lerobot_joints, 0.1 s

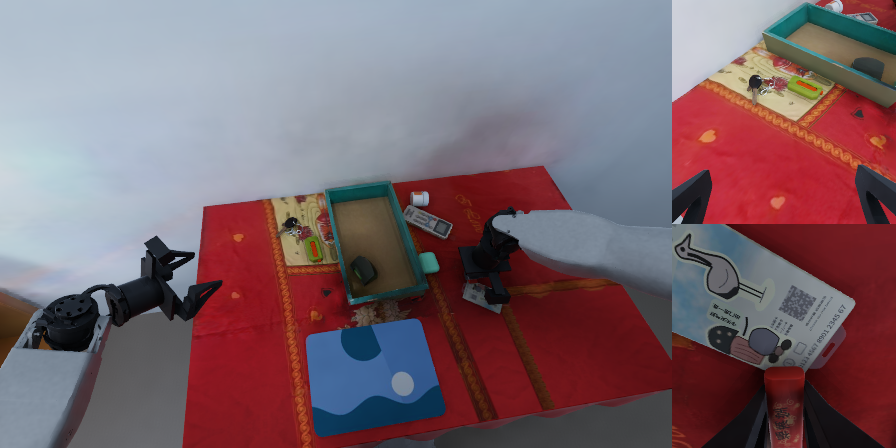R joints -51 -61 90 96 51 37 50, 468 -320 12, 0 -1 -100, 7 100 -1, 21. L joints -19 39 7 -113 17 25 47, 478 278 188, 55 -67 -50, -77 -63 1, 89. Torso joints -249. Base. Head -8 56. Camera 171 53 775, 54 -7 -84, -13 -99 -1
{"right_j1.pos": -51.4, "right_j2.pos": -61.5, "right_j3.pos": 89.6, "right_j4.pos": 96.1, "right_j5.pos": 51.5, "right_j6.pos": 36.7, "right_j7.pos": 50.2, "right_grip.pos": 23, "left_j1.pos": -18.7, "left_j2.pos": 38.7, "left_j3.pos": 6.9, "left_j4.pos": -112.6, "left_j5.pos": 17.2, "left_j6.pos": 25.1, "left_j7.pos": 47.3, "left_grip.pos": 99, "t1.pos": -248.9, "forward.pos": 0.0, "left.pos": 0.0, "turn_left.pos": 0.0, "pan.pos": -8.2, "tilt.pos": 56.0}

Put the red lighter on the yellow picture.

{"right_j1.pos": -51.4, "right_j2.pos": -61.6, "right_j3.pos": 89.5, "right_j4.pos": 96.4, "right_j5.pos": 51.4, "right_j6.pos": 36.5, "right_j7.pos": 50.1, "right_grip.pos": 8, "left_j1.pos": -18.7, "left_j2.pos": 38.7, "left_j3.pos": 6.9, "left_j4.pos": -112.6, "left_j5.pos": 17.2, "left_j6.pos": 25.1, "left_j7.pos": 47.3, "left_grip.pos": 99, "t1.pos": -248.9, "forward.pos": 0.0, "left.pos": 0.0, "turn_left.pos": 0.0, "pan.pos": -8.2, "tilt.pos": 56.0}
